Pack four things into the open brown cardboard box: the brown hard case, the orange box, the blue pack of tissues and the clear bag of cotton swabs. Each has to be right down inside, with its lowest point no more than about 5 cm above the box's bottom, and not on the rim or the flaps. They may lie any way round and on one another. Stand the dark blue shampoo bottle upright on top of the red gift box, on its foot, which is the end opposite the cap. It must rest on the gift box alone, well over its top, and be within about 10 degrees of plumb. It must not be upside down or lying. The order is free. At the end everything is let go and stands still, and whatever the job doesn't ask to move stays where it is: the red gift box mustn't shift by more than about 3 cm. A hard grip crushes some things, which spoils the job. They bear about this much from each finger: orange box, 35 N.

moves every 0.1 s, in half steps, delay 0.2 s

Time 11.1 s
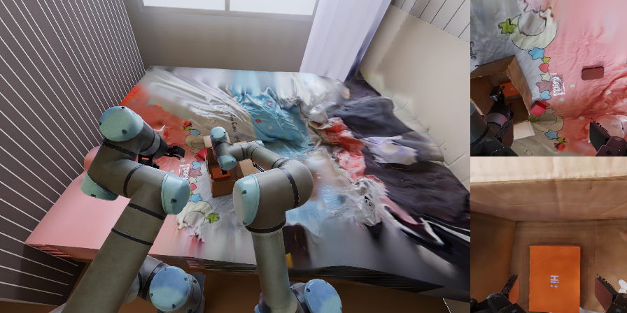C550 R492731426505599515521513403087 L444643367501587549400498505087

R575394513498514506491
R583402515498516506491
R596416520496514506491
R602422523496514504500
R606428527498514504500
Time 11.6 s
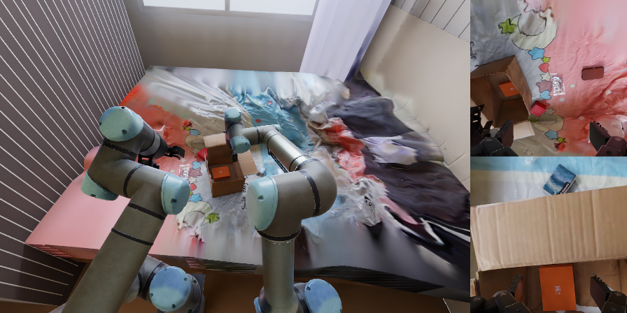C550 R509707429502599512510512401078 L444643367501587549400498505087

R604428527498514504500
R592434524498512504500
R582442521498508504500
R561456514
R547466511500504502500
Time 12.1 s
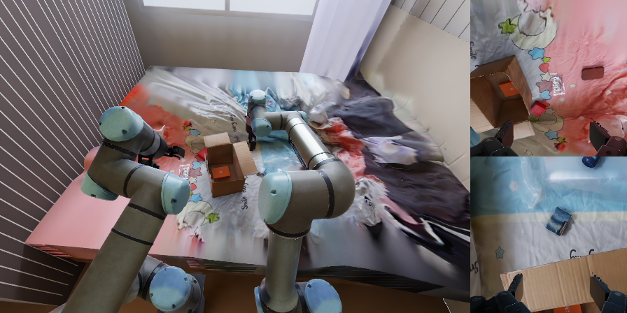C550 R531693435501600510500510400078 L444643367501587549400498505087

R522480507
R510490503
hold
hold
hold
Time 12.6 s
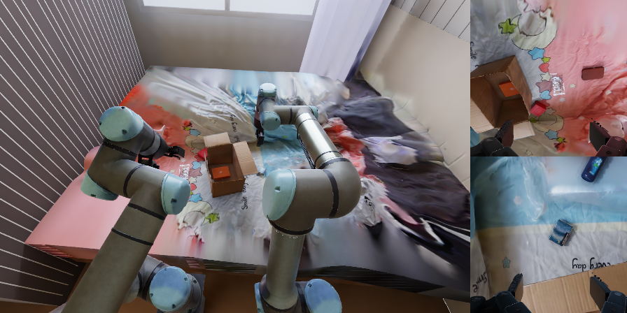C550 R537689436500600510498510400078 L444643367501587549400498505087

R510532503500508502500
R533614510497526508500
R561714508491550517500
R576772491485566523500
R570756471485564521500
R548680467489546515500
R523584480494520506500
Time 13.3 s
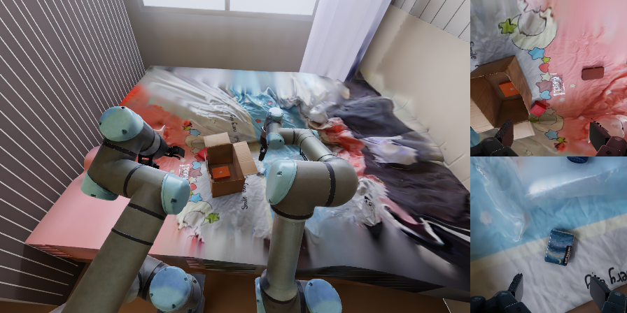C550 R549732436490599505462501408078 L444643367501587549400498505087

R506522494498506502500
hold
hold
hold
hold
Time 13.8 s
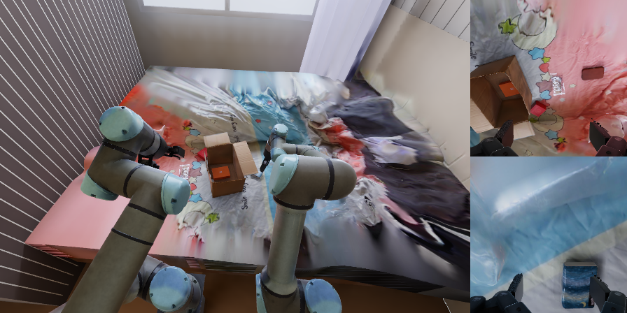C550 R552742433488599503453497412078 L444643367501587549400498505087

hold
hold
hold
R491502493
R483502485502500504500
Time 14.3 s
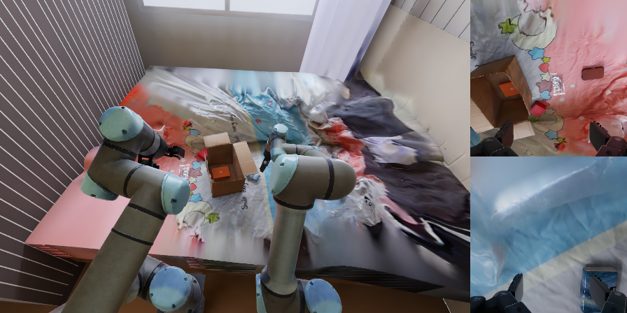C550 R552743433488599503453497412078 L444643367501587549400498505087

R477502480
R477498482502500506500
R477500482502502506500
R477500482502502506500
R477500482504502506500
R477500482502500506500
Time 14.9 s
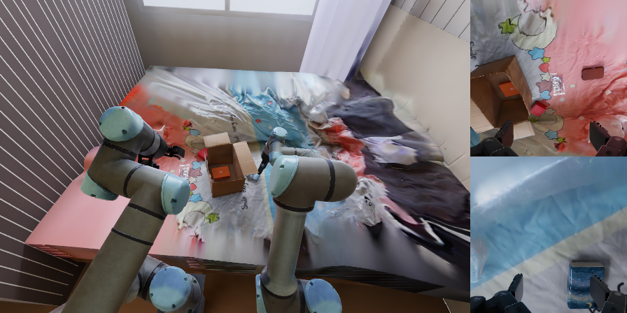C550 R547744429484599505453496412078 L444643367501587549400498505087

R477502480505500508500
R477502482503500508500
R477504482505502510500
R477506484505502510500
R481512483505502510500
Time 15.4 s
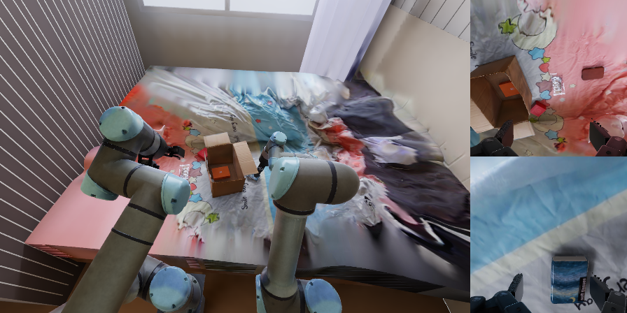C550 R541745424478597507453495412078 L444643367501587549400498505087

R485514487505502508500
R491520491502502506500
R496526494
R500524498
R500520498
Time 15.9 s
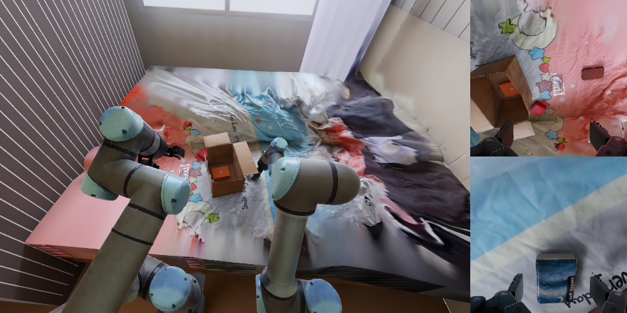C550 R538749422472596510452495413078 L444643367501587549400498505087

R500510498500500500460
R500506498500500500460
R500500500500500500460
R500500500500500500460
R500500500500500500460
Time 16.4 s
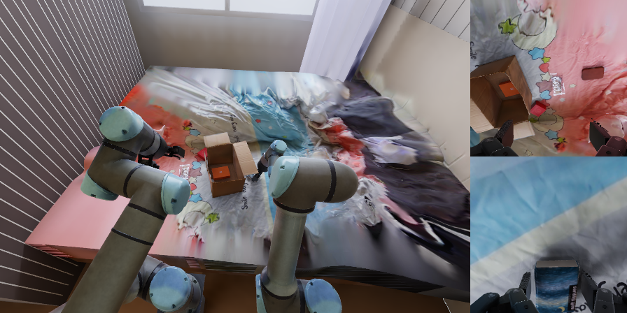C550 R538751422472596510452495413045 L444643367501587549400498505087

R500500500500500500460
R506488500500500500460
R510476501500500500460
R526452506
R537438512
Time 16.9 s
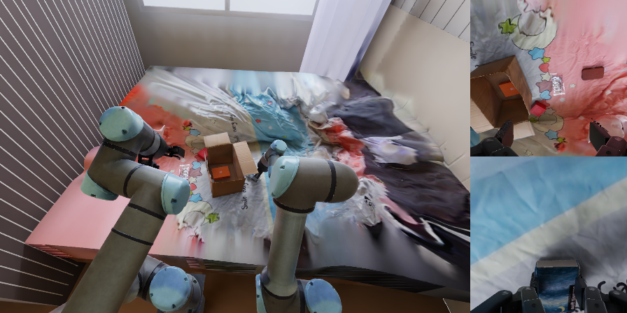C550 R539750421472596509451494413042 L444643367501587549400498505087

R553414515
R559402516
R555386518
R545384517
R521378511
